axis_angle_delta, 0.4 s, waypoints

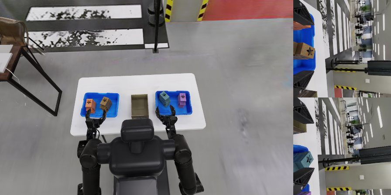R 397 -207 239, 99 13 -7, 13 -98 -12, 100. L 393 304 235, 98 -7 -17, -8 -100 -4, 100. Camera -140 -38 1397, 46 -3 -89, -5 -100 1

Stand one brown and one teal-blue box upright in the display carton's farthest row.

right position: 3.0 -3.5 -2.5; rotation: -0.48 0.59 0.64 9.6; gripper: 8.8
left position: 1.3 0.0 -1.8; rotation: 0.09 0.80 -0.60 7.7; gripper: 8.9
